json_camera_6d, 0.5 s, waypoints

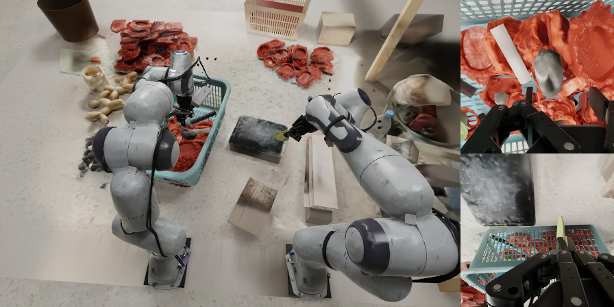R 243 -82 1034, -51 27 82, -37 79 -49, 3. L -211 -160 1190, -5 67 74, -36 69 -64, 67. Camera 1167, -1 -53 -85
{"right": {"position": [0.243, -0.082, 1.034], "rotation": [0.780, 0.549, 0.299, -0.369, 0.790, -0.489], "gripper": 0.003}, "left": {"position": [-0.211, -0.160, 1.190], "rotation": [0.933, 0.296, -0.203, -0.356, 0.685, -0.636], "gripper": 0.067}}

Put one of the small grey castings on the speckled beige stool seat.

{"right": {"position": [0.419, -0.044, 1.025], "rotation": [0.682, 0.726, -0.089, -0.720, 0.646, -0.253], "gripper": 0.000}, "left": {"position": [-0.213, -0.149, 1.214], "rotation": [0.931, 0.307, -0.198, -0.360, 0.682, -0.636], "gripper": 0.068}}
